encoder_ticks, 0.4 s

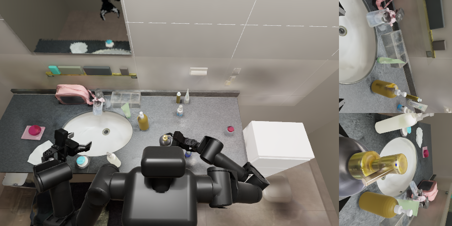R joints -6 -50 34 -144 -33 42 19, 294 7 176, 26 85 -47, 96 -27 4, 69. L joints 33 26 75 -153 24 72 -69, 255 426 298, 75 -31 -58, -39 -92 -1, 107. Camera -96 -19 1235, 48 0 -87, 3 -100 2
1976,1474,2431,411,1674,2524,2260,69,2421,2341,2898,305,2326,2870,1265,107

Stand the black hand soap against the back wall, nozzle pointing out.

1902,1571,2320,616,1676,2526,2117,53,2421,2341,2898,305,2326,2870,1265,107
